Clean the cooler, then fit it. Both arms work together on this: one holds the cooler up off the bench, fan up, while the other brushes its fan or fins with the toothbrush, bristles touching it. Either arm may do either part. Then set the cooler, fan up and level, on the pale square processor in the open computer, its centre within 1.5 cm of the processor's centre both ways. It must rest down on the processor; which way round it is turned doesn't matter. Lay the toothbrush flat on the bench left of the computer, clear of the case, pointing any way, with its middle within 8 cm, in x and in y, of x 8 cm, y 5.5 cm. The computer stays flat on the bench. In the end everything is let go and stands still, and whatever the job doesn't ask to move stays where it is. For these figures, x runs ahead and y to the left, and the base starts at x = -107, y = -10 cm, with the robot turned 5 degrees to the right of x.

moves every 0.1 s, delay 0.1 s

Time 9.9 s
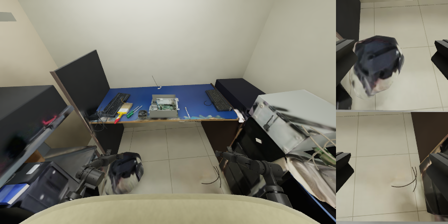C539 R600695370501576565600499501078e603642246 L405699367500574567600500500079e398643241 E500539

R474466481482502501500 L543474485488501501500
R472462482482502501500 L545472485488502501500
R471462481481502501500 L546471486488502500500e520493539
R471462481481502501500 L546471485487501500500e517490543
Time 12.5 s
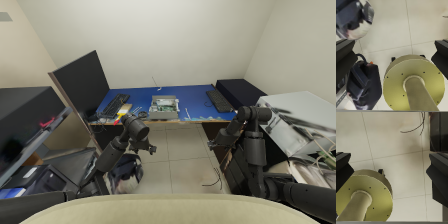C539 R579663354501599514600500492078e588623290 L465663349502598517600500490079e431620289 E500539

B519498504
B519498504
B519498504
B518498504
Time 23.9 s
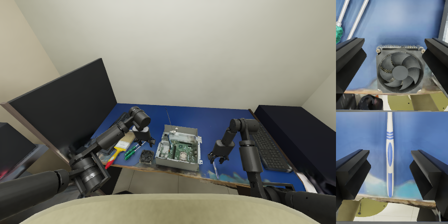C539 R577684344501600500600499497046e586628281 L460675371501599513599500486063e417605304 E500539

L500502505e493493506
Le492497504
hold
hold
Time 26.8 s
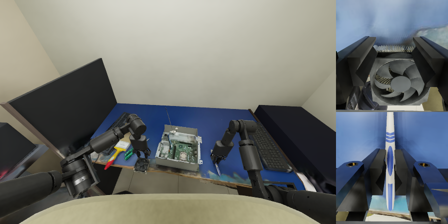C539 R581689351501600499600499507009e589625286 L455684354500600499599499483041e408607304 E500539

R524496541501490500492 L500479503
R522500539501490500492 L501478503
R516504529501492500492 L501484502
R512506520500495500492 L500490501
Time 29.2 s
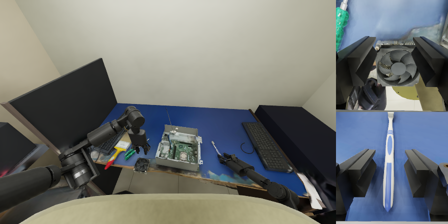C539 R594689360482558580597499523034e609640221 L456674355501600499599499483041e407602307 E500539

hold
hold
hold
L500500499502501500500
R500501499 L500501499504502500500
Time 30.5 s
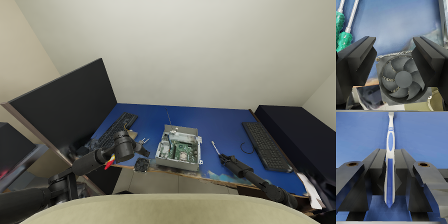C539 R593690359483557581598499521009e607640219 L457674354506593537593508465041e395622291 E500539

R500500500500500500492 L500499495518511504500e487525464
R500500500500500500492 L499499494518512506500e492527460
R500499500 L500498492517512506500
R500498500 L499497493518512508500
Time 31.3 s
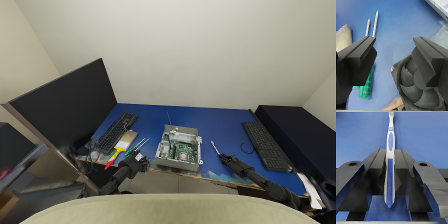C539 R592686359476557578596500530009e616638222 L456672350512560579568553449041e384639254 E500539

R495473508499482505492e551488529 L497498482516511513505e487504454
R490471507497480509492 L496499477516510515505
R483466504496484516492 L495501473516509516509
R478464501494487521492 L495501471516509517507e487497462
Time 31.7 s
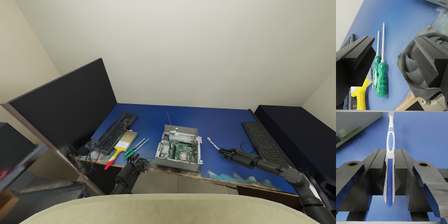C539 R588673363449554567584513553009e633634234 L454672342513542590546577457046e377640239 E500539

R474467496491491525492 L495501470516508517510e489496464
R473467493489494526492 L495502470516508517507
R475471488487498526492 L497506474515507516509
R477474485485501526492 L497510478515506514506e499498480
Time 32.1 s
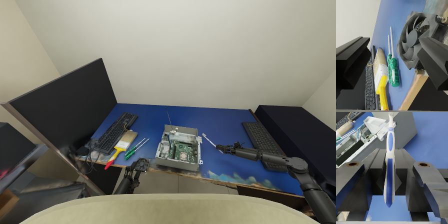C539 R577660360426540554567551554009e635632242 L452674330515525596520594472056e374639228 E500539

R478477483484502526492 L498516483515504512508e509501481
R478478483484502525492 L498523485515503510505
R477480484482502524492 L499520490513502508506
R476481485481501523492 L500517494511501506500e524506497
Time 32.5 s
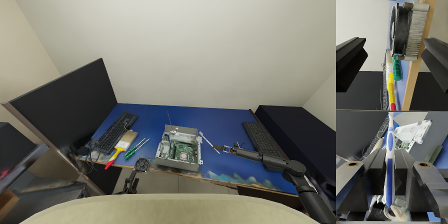C539 R568651353416523549543584534009e632634242 L451684324518508598503600491062e377639225 E500539

R475483488480500522492 L502510496508501503500e522505491
R473485490479499521492 L502507496504501502500
R472486491479498520492 L501501498
R471486492479497520492 L501498499
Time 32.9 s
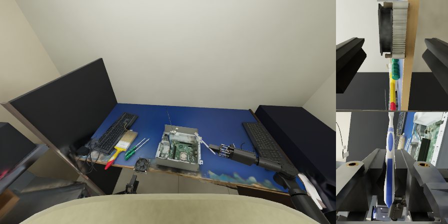C539 R557646348410510543513599504009e626637241 L451689323519502598499600498064e384641224 E500539

R470486492478497521492 L501498499e506500490
R470486493478497521492 L501498500e506499488
R471487493478497520492 L502498499
R471487493477497519492
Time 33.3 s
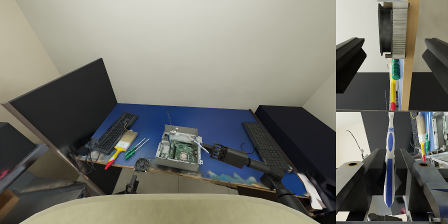C539 R545640344408495538483594470009e620639242 L451688323518501598499600499064e384641222 E500539

R471487495477495518492
R471488496477494518492
R472488497477493517492
R472489498476492516492 Le505500493
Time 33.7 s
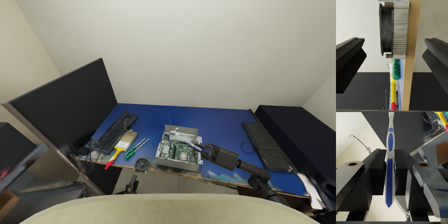C539 R533636343407484534465570438009e613640244 L451688323519501598499600499064e385640222 E500539

R472489499476492516492 Le505500493
R471489499477492516492e477502508
R472488499477491516492e476502507
R472488498477491516492
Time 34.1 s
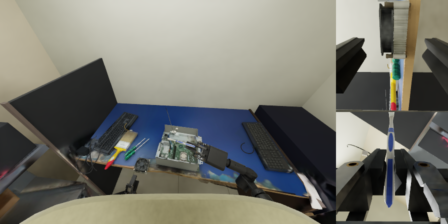C539 R521632342409474531461533414009e605641246 L451688323518501598500600499064e385640220 E500539

R476490498480493514492
R480491499483494512492
R486494500489496508492
R491496499494498505492
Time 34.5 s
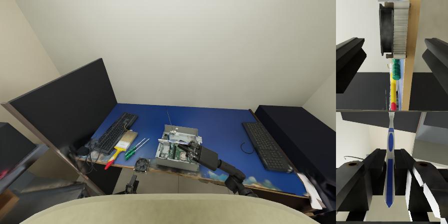C539 R513629342411467530466506406009e599641248 L451688323519501598499600499064e385640220 E500539

R496498499497499502492
hold
hold
hold
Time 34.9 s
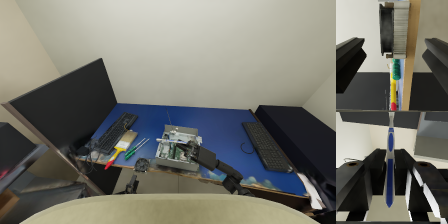C539 R511628342412465531467501406009e597641248 L451688323519501598500600499064e386640220 E500539

hold
L501500502
L503500505
L505499511
L507499516500499500500
L508499518501499500494
L508499519501499500494
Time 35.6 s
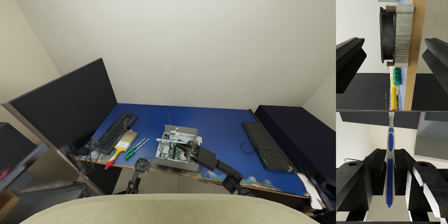C539 R511628342412465531467501406009e597641248 L454687329518501598500600499063e388641223 E500539

L506499516500499500489
L504499512500500500493
L502500507500500500477
L500500504500500501481
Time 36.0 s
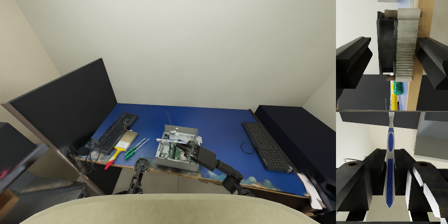C539 R511628342412465531467501406009e597641248 L456687334517501598500600499048e391642226 E500539

L500500502500500500465
L500500501500500500468
L500500500500500500468
L500500500500500500468
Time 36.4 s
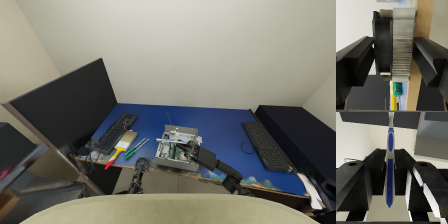C539 R511628342412465531467501406009e597641248 L456687334518501598500600499043e391642226 E500539

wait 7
L500499500
R498501501 L500493500
R496501501 L499488500
R489501501 L497481501
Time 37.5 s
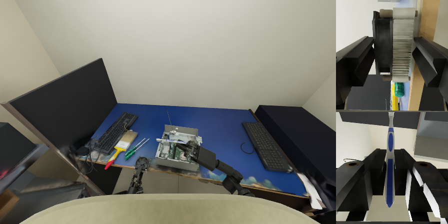C539 R511628342412465531467500406009e596641248 L456684335517501599500600499043e390642225 E500539

R482501502 L495477503
R472502504 L491472506
R466503504 L487469510
R462502504 L486468513
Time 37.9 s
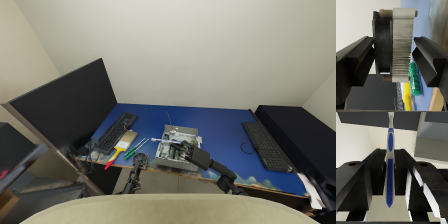C539 R500629343412465531467500406009e590640250 L453673337517501598500600499043e384640221 E500539

R460502505 L486469515
R464501505 L489467515
R469501504 L493466515
R478501503 L498470512
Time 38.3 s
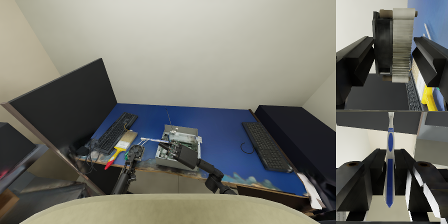C539 R485630345412465531467500406009e581638254 L448659344517501598500600499043e378638220 E500539

R485500502 L500473510
R492500501 L501480507
R497500500 L501487505
L501494502
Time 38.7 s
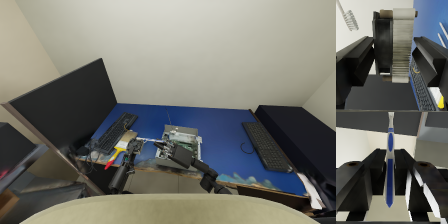C539 R481630346412465531467500406009e577637256 L448651347518501598500600499043e378638219 E500539

Le497500504
Le497500504
hold
hold
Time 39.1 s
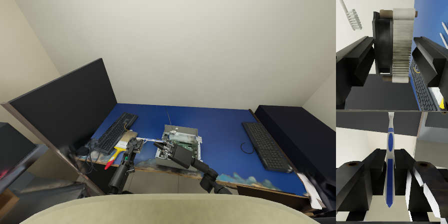C539 R481630346412465531467500406009e577637256 L448651347517501599500600499043e378638219 E500539

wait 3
R500504500
R500509500
R499514501
R499517502
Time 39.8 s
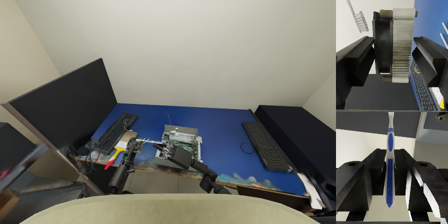C539 R480635345411465530467501405009e577636258 L448650347517501599500600499043e378638219 E500539

R495511503
R491505503
R486501503
R483500504
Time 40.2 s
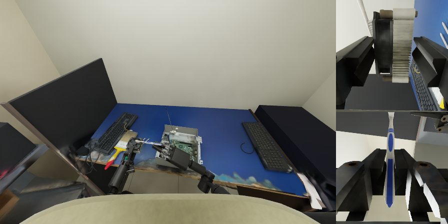C539 R478637346412465531467500406009e574634262 L448650347517501599500600499043e378638219 E500539

R483500504
R484500505
R495500503
R505500501
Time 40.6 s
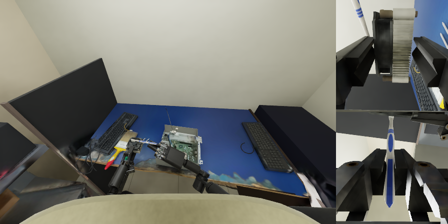C539 R471637348411465530467501406009e571632265 L448650347517501599500600499043e378638219 E500539

R514501499
R519501498e518508493
R518502498e519508494
R516502499
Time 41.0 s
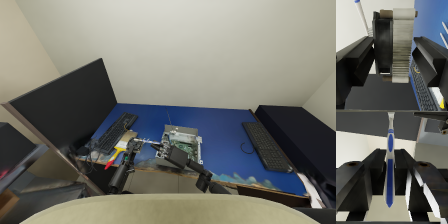C539 R478638348412465531467501406009e574633264 L448650347517501599500600499043e378638219 E500539

R503502501
R492502502
R484500504
R481500505
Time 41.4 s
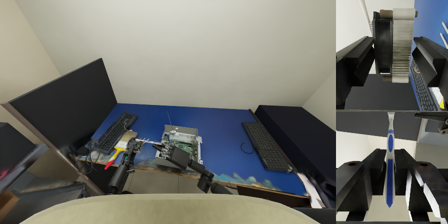C539 R478638348412465531467500406009e575633265 L448650347517501599500600499043e378638219 E500539

R484499504
R488499504
R501500502
R512500499
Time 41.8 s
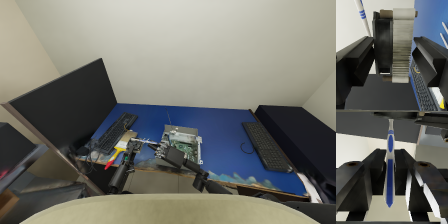C539 R472638350411465530467501406009e571630269 L448650347517501599500600499043e378638219 E500539

R518502498
R520502498
R515502499
R509502500
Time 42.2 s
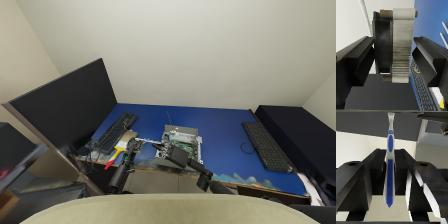C539 R479639350412465531467501406009e575632267 L448650347517501599500600499043e378638219 E500539

R496502502
R486501504
R481499504
R481499504
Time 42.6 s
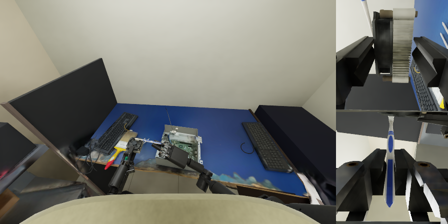C539 R476640350412465531467500406009e574631268 L448650347517501599500600499043e378638219 E500539

R488499504
R496500503
R508501500
R516501498
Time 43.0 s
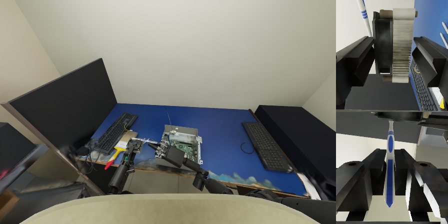C539 R473639351411465530468501405009e571629272 L448650347517501599500600499043e378638219 E500539

R520502498
R520502498
R514496496
R509491493e517511482
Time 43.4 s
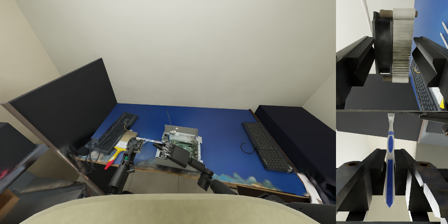C539 R481638350412465531467501406009e577633267 L448650347517501599500600499043e378638219 E500539

R503485490e516511479
R499481489
R498485491
R499490494
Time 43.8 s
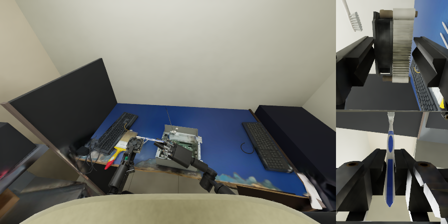C539 R481631347412464531467501406009e581636260 L448650347517501599500600499043e378638219 E500539

R500496498
hold
hold
hold
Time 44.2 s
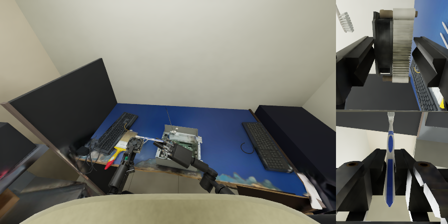C539 R481629346412464531467501406009e582637257 L448650347517501599500600499043e378638219 E500539

R500500500502501498492 L498501500
R501500500504502497492 L496502499
R502500501510505493492 L493505498
R502501501514507490492 L491507497
R503501502518508486492 L488509496
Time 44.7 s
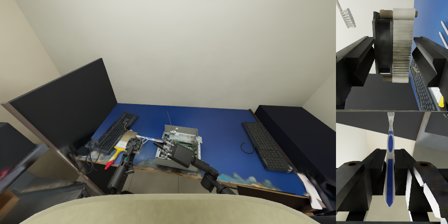C539 R481630346411468532463513408009e583638256 L446652346518501598500600499043e376638219 E500539

R504500502522510484492 L485510496
R504500502523510483492 L486509497
R504501502522511483492 L489508497
R505501503523511483492 L493506497
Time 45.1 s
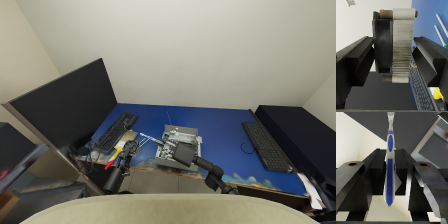C539 R483629347409478536458550425009e587639251 L441655345517501598500600499043e371636220 E500539

R504502503523510483492 L495504498
R502505506521509481492 L498502499
R500509509519508479492 L499500500
R497515514517507477492
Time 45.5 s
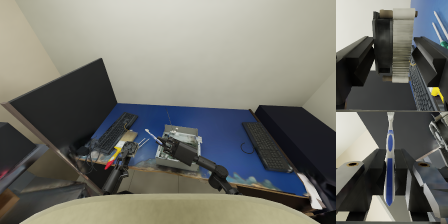C539 R484631350411490544467582452009e590640247 L439657344517501598500600499043e370635220 E500539

R494520516516505475492e507498513
R493523519515505473492
R492525521514505472492
R492524522514504471492
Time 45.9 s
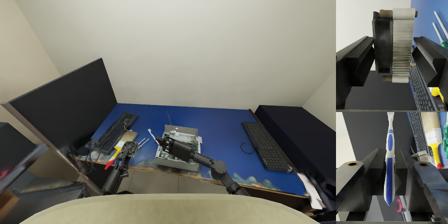C539 R481642357416516552503597476009e591639253 L439657344517501598500600499043e370635220 E500539

R492524523514504471492
R492524523514504471492
R492524522513504472492
R491523522513503473492
